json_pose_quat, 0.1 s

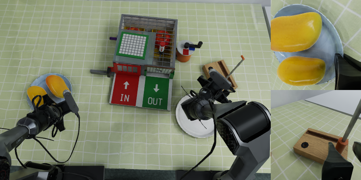R 354 -326 77, 62 -67 -41, -73 -69 1, 40. L 234 317 23, 36 19 -91, -80 -45 -41, 3. Camera -6 0 850, 38 2 -92, 4 -100 0
{"right": {"position": [0.354, -0.326, 0.077], "rotation": [0.220, 0.773, -0.330, 0.496], "gripper": 0.040}, "left": {"position": [0.234, 0.317, 0.023], "rotation": [0.176, -0.844, 0.494, -0.109], "gripper": 0.003}}

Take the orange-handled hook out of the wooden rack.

{"right": {"position": [0.356, -0.327, 0.077], "rotation": [0.217, 0.768, -0.341, 0.497], "gripper": 0.035}, "left": {"gripper": 0.000}}
